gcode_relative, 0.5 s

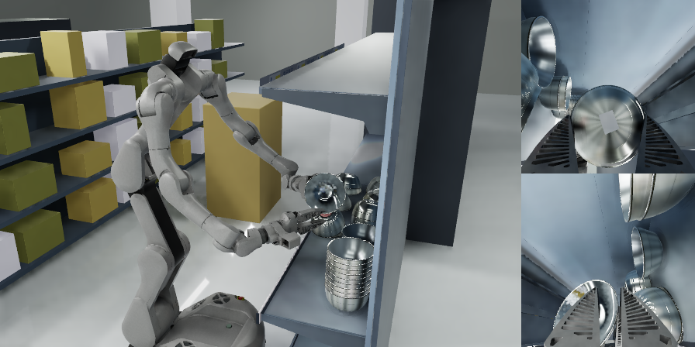R 614 -83 143, 67 73 9, -3 16 -99, 37. L 599 26 196, 60 -77 24, -6 25 97, 118. Base. Camera 944 -1666 898, -32 88 -34, 94 34 0

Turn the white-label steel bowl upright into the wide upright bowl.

T1 G91 G1 X1.6 Y13.6 Z-2.9 A0.6 B-0.1 C-0.1 S37.5
T2 G91 G1 X-0.2 Y0.0 Z0.8 A-0.1 B-0.3 C0.0 S101.0
